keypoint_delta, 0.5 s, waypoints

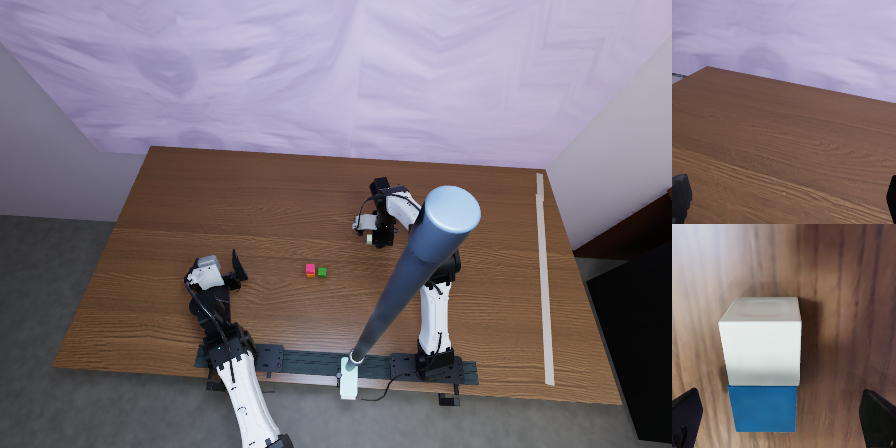R 171 981 500, 0 100 1, 5 -1 100, 72. L -300 803 340, -23 11 97, 97 -7 24, 96. Camera 1009, 2 87 49, 100 -2 0

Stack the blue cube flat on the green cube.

R501509497500499512500502478 L500500500504500501496501499
